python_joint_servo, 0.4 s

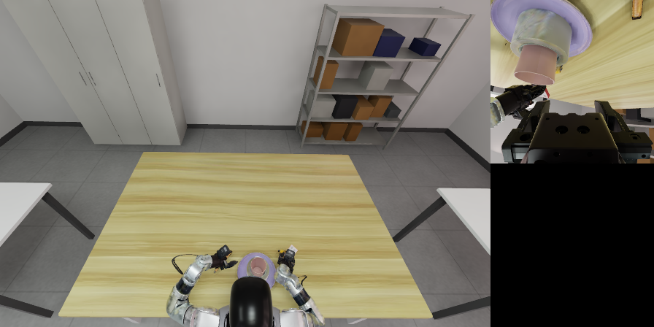R joints -12 -38 23 -26 76 25 -75, 301 -206 92, 71 -36 -61, 46 89 2, 42. L joints -24 48 -1 -36 -49 75 -33, 262 69 170, 38 -72 -58, 84 53 -12, 51. Camera -99 28 1144, 71 -1 -71, 1 -100 2
right.servo_j([-0.202, -0.659, 0.399, -0.446, 1.326, 0.431, -1.312])
right.gripper.move(0.042)
left.servo_j([-0.425, 0.833, -0.014, -0.635, -0.847, 1.302, -0.574])
left.gripper.move(0.051)

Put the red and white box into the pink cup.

right.servo_j([0.040, -0.777, 0.570, -0.676, 0.883, 0.296, -1.108])
right.gripper.move(0.000)
left.servo_j([-0.730, 0.745, -0.193, -0.494, -0.959, 1.442, -0.595])
left.gripper.move(0.052)
